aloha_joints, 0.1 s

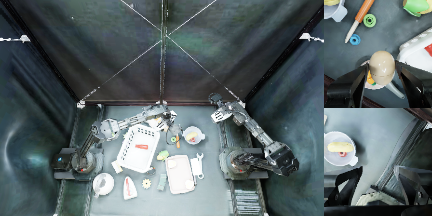R joints -63 -23 31 1 73 -2, 230 -336 202, 13 7 -99, 51 -86 1, 54. L joints 23 33 -32 -7 86 72, 189 -18 157, -9 -10 -99, -65 76 -1, 39. Camera -227 25 1247, 45 -2 -89, 0 -100 2
[0.409, 0.577, -0.562, -0.120, 1.494, 1.253, 0.65, -1.094, -0.393, 0.535, 0.013, 1.268, -0.033, 0.89]

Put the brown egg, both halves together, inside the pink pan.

[0.559, 0.536, -0.501, -0.156, 1.528, 1.683, 0.00, -1.094, -0.393, 0.535, 0.013, 1.268, -0.033, 0.90]
